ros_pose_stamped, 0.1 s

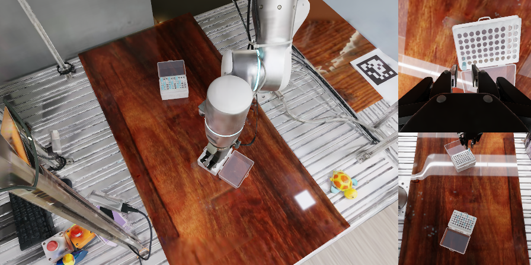R 403 280 98, 0 0 -100, -95 -31 1, 23. Camera 633 541 1001, -23 -39 -89, -88 48 2
pose: {position: {x: 0.4033, y: 0.2805, z: 0.0982}, orientation: {x: 0.811, y: -0.586, z: 0.000, w: 0.003}}
gripper: {position: 0.0229}

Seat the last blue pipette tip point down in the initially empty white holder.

pose: {position: {x: 0.4013, y: 0.2792, z: 0.0906}, orientation: {x: 0.811, y: -0.585, z: 0.000, w: 0.003}}
gripper: {position: 0.0225}
